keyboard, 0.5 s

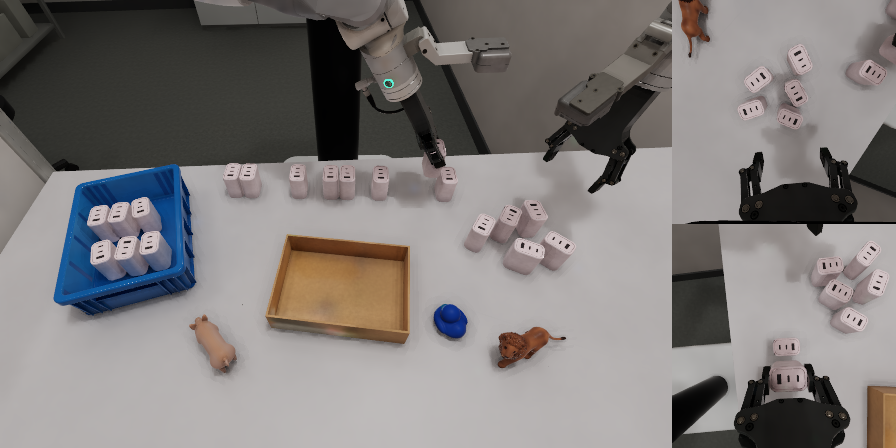R 167 404 466, 50 87 -1, -4 1 -100, 43. L 353 377 389, -15 99 -9, -51 0 86, 72. Camera 510, -1 79 61, 100 2 0

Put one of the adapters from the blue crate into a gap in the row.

R> a1 f35 s1 x12
